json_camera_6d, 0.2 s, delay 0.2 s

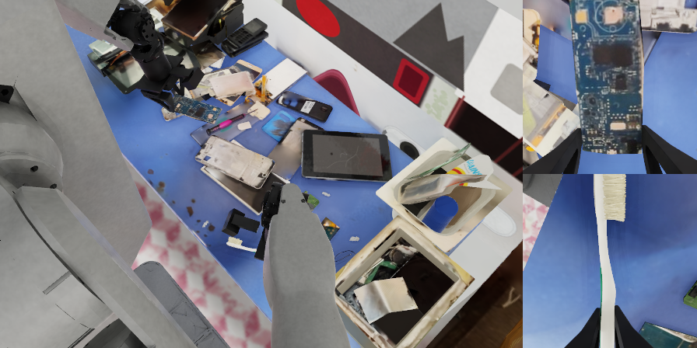R 29 158 948, -6 50 86, 31 -81 50, 11. L -197 -169 1112, 24 56 79, -42 80 -43, 48. Camera 939, 0 -52 -86
{"right": {"position": [0.029, 0.158, 0.948], "rotation": [-0.949, -0.298, 0.106, 0.310, -0.810, 0.497], "gripper": 0.011}, "left": {"position": [-0.197, -0.169, 1.112], "rotation": [0.875, 0.226, -0.427, -0.417, 0.800, -0.432], "gripper": 0.048}}

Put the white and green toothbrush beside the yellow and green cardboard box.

{"right": {"position": [0.059, 0.173, 0.942], "rotation": [-0.996, -0.089, -0.007, 0.072, -0.848, 0.524], "gripper": 0.000}, "left": {"position": [-0.241, -0.103, 1.084], "rotation": [0.668, 0.464, -0.582, -0.711, 0.629, -0.313], "gripper": 0.004}}
